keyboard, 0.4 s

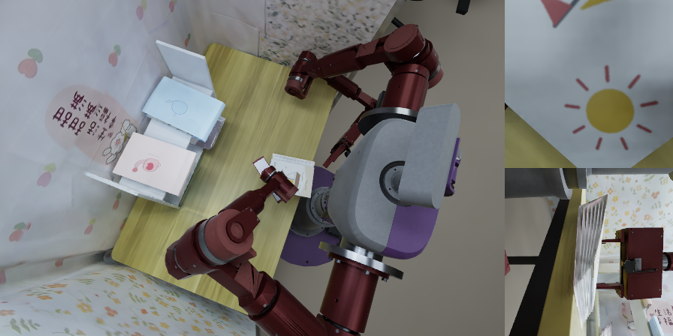R 313 1028 269, -64 -1 -77, 0 -100 1, 92. L 78 1022 177, 11 99 8, 52 1 -85, 92. Camera 1043, 0 97 23, 100 0 0

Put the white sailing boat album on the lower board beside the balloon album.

R> x1 L> d18 w15 e2 l1
